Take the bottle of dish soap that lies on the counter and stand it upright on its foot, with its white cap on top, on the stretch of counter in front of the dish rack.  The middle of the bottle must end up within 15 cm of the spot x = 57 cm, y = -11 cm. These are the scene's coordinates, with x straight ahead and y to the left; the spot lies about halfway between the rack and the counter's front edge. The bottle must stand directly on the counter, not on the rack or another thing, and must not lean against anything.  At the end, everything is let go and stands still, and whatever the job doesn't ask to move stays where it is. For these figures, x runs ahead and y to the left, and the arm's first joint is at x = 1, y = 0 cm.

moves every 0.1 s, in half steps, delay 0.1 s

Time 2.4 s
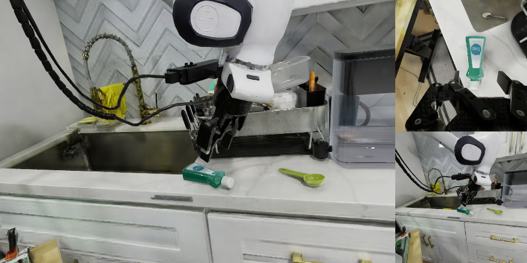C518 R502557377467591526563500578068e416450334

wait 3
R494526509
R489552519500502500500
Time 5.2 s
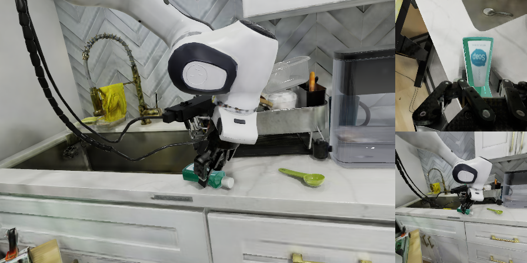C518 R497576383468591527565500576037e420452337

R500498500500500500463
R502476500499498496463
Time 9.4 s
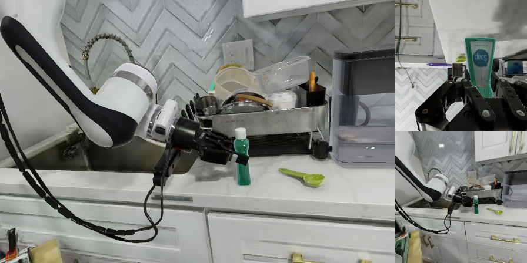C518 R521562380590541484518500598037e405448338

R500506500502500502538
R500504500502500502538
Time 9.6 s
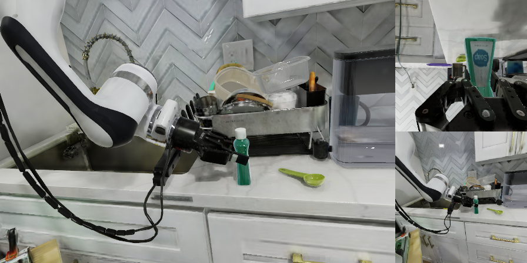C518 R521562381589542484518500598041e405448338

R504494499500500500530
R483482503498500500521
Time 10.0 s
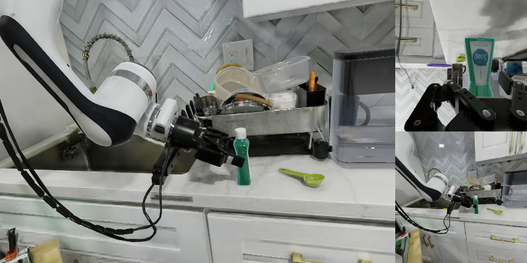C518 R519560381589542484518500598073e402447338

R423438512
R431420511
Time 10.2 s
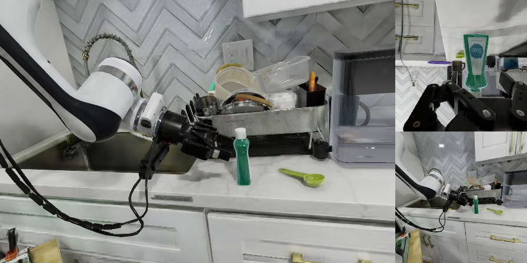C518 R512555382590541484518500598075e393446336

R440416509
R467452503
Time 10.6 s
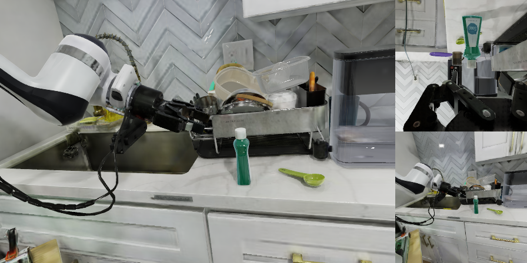C518 R502542384590541484518500598075e374447330

R508502501
R504498503
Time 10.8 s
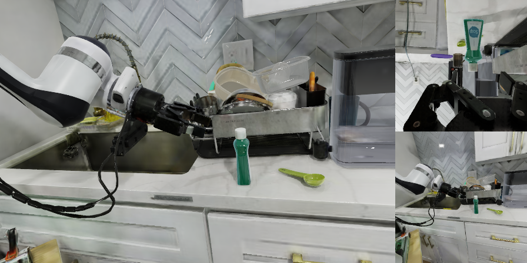C518 R502543384590541484518500598075e375447331

hold
hold
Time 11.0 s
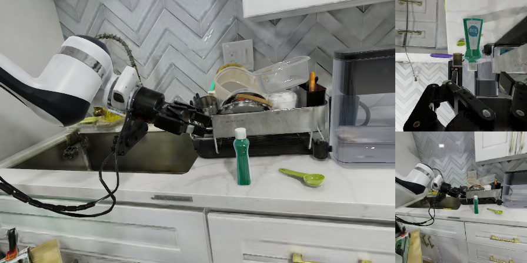C518 R502543384590541484518500598075e376447331

hold
hold
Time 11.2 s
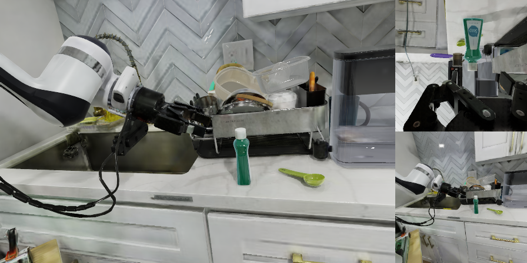C518 R502543384590541484518500598075e376447331

hold
hold
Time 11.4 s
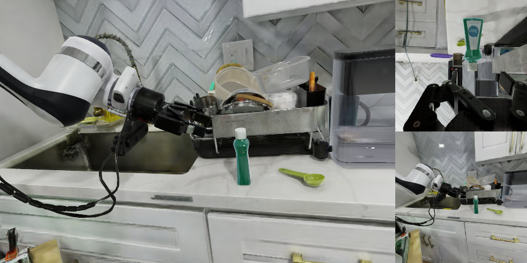C518 R502543384590541484518500598075e376447331

hold
hold
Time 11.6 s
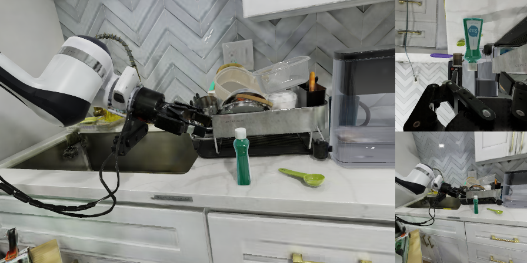C518 R502543384590541484518500598075e376447331

hold
hold
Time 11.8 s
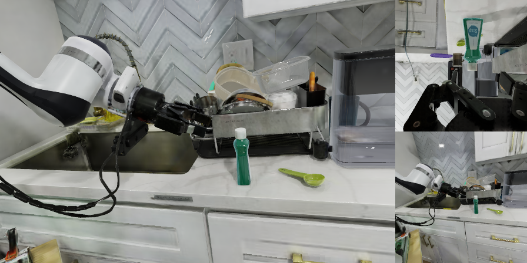C518 R502543384590541484518500598075e376447331

hold
hold
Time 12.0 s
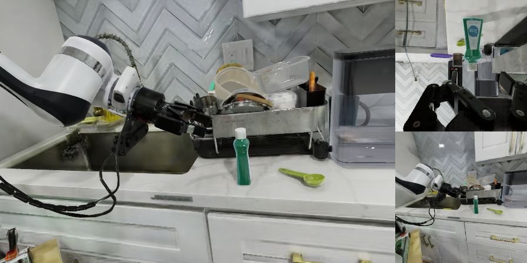C518 R502543384590541484518500598075e376447331

done
